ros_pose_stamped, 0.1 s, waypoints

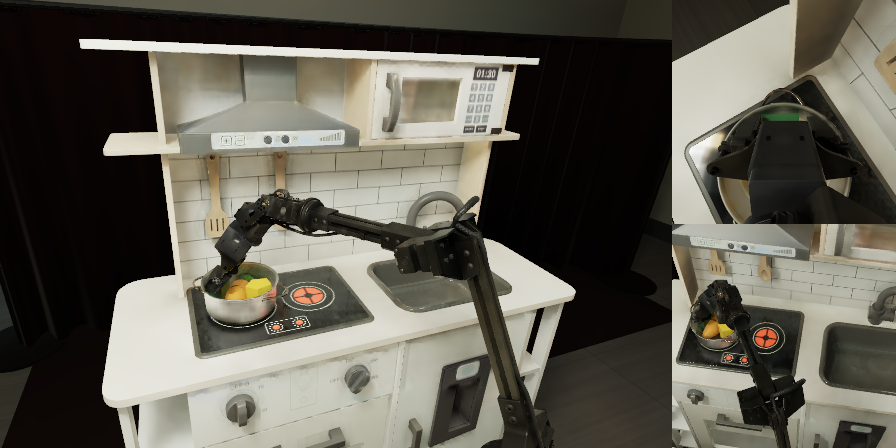R 398 263 56, 30 48 -82, 85 -53 0, 43. Camera -206 335 403, 84 -38 -39, -39 -92 4
pose: {position: {x: 0.3982, y: 0.2631, z: 0.0561}, orientation: {x: -0.835, y: -0.462, z: -0.259, w: 0.145}}
gripper: {position: 0.0433}

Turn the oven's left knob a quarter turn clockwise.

pose: {position: {x: 0.4006, y: 0.2580, z: 0.0889}, orientation: {x: -0.839, y: -0.459, z: -0.258, w: 0.140}}
gripper: {position: 0.0430}
